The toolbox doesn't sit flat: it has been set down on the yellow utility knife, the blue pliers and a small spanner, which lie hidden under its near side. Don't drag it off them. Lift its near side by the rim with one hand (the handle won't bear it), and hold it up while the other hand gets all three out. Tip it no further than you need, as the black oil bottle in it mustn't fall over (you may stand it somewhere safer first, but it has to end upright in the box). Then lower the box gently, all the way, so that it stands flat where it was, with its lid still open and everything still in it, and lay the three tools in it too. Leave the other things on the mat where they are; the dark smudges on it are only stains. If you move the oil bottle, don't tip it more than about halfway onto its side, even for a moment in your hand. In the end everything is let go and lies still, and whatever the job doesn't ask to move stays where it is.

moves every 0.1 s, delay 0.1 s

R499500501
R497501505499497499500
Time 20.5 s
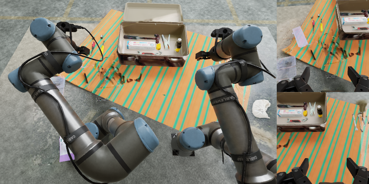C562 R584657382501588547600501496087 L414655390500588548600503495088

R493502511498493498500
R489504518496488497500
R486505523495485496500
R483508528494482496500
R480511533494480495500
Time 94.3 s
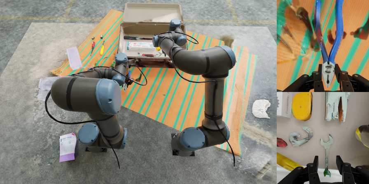C562 R556748473500600500599500514045 L467749395500600499600500493033

R500467501 L500466496501510500490
R500467500 L501466502501514500490
R500467500 L501466506500514500490
R500467500 L501466514500515500490
R500467501 L501466519500515501490
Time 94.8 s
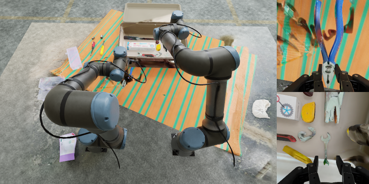C562 R556733473500600500599500514045 L467734396500600499597499474033

R500467501 L502466533501518500490
R500467501 L502467542501520500490
R503467492505500501500 L502467550500522500490
R505467484510500502500 L502467550500522500490
R507467475514500502500 L502467551500523500490
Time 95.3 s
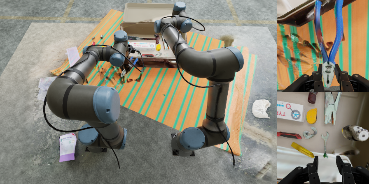C562 R557718471499600505599500514045 L469719414500600500584500446033

R508467473515500502500 L503467551500523500490
R509467467516500503500 L502467552500523500490
R511468463517500503500 L502467551500523500490
R512467459516500503500 L502467551500523500490
R512468458514500502500 L502467551500523500490
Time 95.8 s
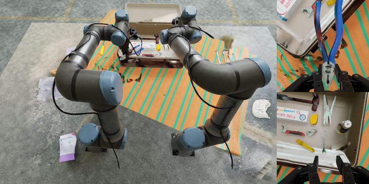C562 R561703455496595530599500514045 L470704437500600499559499419033

R507467473508500501500 L502468551500523500490
R503468489503500500500 L502468550501523500490
R500480501 L501479533501514500490
R500491501 L500491514500506500490
R500500500
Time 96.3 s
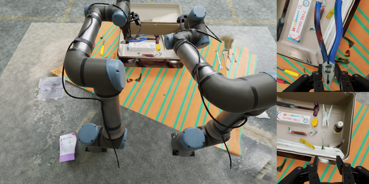C562 R563692449495593537599500514045 L471693454500600500535500406033

hold
hold
hold
L500506504501502500490
L501524513500508500490
L501549524500515500490
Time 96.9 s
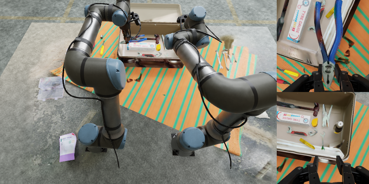C562 R563692449495593537599500514045 L471695456500600500532500405033

L502573532499522500490
L502589534500527500490
L502598531500529500490
L501598525500529500490
L501590517500526500490
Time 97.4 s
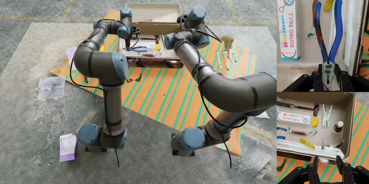C562 R563692449495593537599500514045 L472738471500600500488500401033

L500573511500521500490
L501547505500514500490
L500521502500506500490
L501506499
hold
